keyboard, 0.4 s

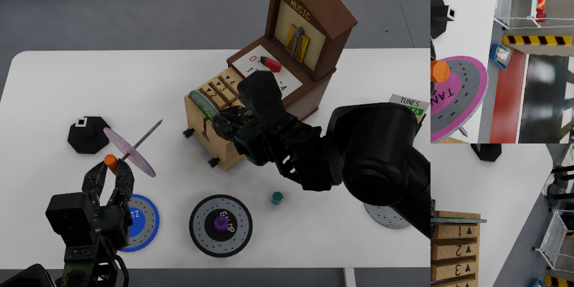R 6 654 375, -50 60 62, 77 -2 64, 4. L -190 650 273, -6 37 93, 99 -6 9, 20. Camera 858, -1 90 44, 100 1 0

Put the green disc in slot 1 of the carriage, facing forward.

R> f12 x4 L> x20
